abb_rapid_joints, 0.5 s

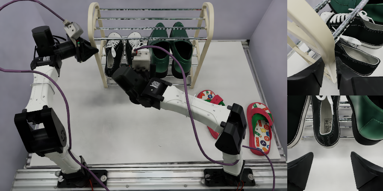R joints 61 112 108 -39 52 38, 345 66 258, 90 1 -43, 0 -100 -3, 74. L joints 11 96 85 -12 64 23, 457 244 307, 56 -81 -17, -83 -56 -4, 19. Camera -144 44 952, 50 0 -87, -1 -100 -1
T_ROB_R: MoveAbsJ [60.6,111.6,107.6,-38.8,52.0,37.6], vmax, fine, tool0;
T_ROB_R: g_MoveTo 73.8;
T_ROB_L: MoveAbsJ [10.8,96.1,85.5,-12.2,64.4,23.1], vmax, fine, tool0;
T_ROB_L: g_MoveTo 18.8;

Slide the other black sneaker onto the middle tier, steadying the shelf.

T_ROB_R: MoveAbsJ [46.7,92.1,86.7,-54.8,32.9,64.8], vmax, fine, tool0;
T_ROB_R: g_MoveTo 74.1;
T_ROB_L: g_MoveTo 0.0;
